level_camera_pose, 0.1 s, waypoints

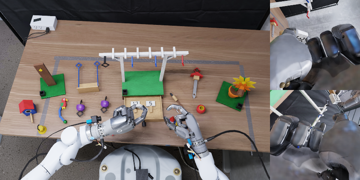R 130 915 332, -94 -4 33, -34 11 -94, 27, tips -46 -148 234, -43 -182 235, -20 -146 137, 1 -146 132, 19 -154 122. L 14 906 361, 48 11 87, 73 -60 -33, 25, tips -33 153 231, -34 189 234, -8 146 136, 12 148 131, 31 153 121. Camera 1133, 0 90 43, 100 0 0
R533729333406496533466511406027t500500500i500500500m500500500r500500500l500500500 L503727340548511587573440467025t500500500i500500500m500500500r500500500l500500500

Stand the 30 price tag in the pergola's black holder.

R529728334406496534466511407026 L504725341549510587572439467000
